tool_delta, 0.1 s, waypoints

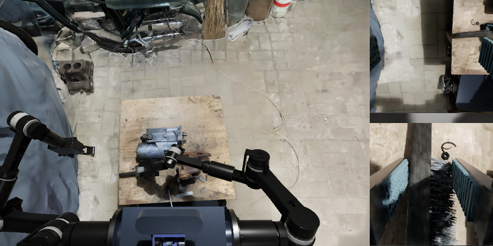R -293 1310 228, -59 81 5, -15 -17 98, 40. L -489 1025 251, 0 100 1, 100 0 5, 84. Camera 1346, -2 93 37, 100 2 0

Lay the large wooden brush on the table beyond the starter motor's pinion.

R507507483500500500460 L500500500
